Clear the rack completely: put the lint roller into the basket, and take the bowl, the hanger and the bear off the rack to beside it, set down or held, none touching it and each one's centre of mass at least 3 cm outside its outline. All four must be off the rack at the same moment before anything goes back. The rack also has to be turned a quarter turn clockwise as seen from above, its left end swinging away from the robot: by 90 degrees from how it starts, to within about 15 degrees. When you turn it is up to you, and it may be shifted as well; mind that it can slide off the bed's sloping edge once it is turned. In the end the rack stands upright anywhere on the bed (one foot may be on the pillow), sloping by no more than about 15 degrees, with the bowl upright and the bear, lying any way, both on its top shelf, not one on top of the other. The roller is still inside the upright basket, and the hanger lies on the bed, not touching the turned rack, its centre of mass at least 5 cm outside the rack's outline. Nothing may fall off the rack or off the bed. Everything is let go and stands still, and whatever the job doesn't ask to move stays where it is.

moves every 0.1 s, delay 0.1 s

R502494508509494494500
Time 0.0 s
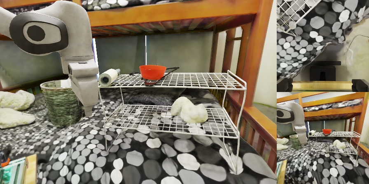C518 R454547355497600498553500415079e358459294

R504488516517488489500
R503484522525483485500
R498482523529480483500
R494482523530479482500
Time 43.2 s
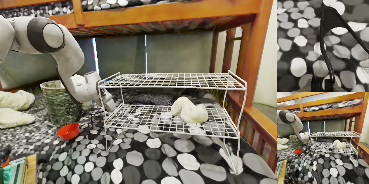C518 R443603476521595524570502429006e413488373

R499497498
R499498498
R499498498
R499498498
R499498498
R499498498
R499498498
R499511498
R499523498
R499536498
R499546499
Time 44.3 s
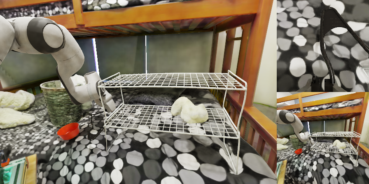C518 R442605475522595523570501429006e412489374

R499546502
R501541506
R502533509503500500494
R503526510503500500494
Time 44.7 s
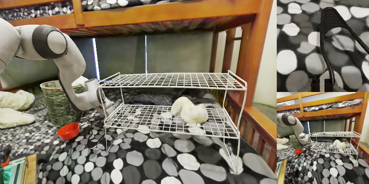C518 R442616473521595521570500428006e412494377

R503518511504500500494
R502512510504499500494
R502508509504499500494
R502506508503499500494
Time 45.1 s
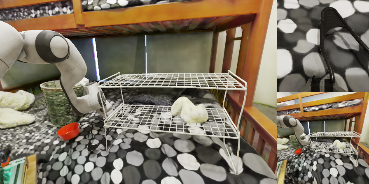C518 R442620473522595521570500428006e412497379

R502506507503499500540
R502507507503500500540
R501507506502500500535
R501507504502500500513
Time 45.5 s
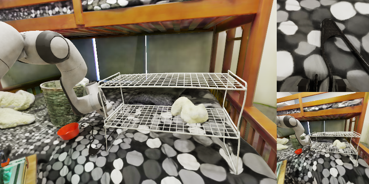C518 R442620474522595523570501428041e412498380

R500505503
R500502502
hold
R500497500
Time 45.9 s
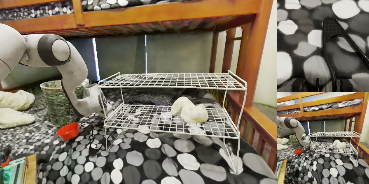C518 R442622475522595524570502429047e412500381

R500497499
R500498498
R500498498
R500498498
R500498498
R500498498
R500498498
R499498498
R499498498
R499498498
R499498498
R499498498
R495480493
R491462487
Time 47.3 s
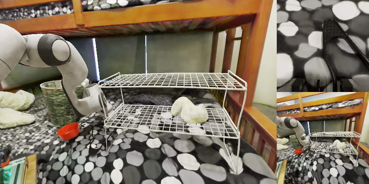C518 R442621476522594525570502429047e412499380

R486441477498498501500
R483427468497496502500
R481418458495494502508
R481415450494492503508
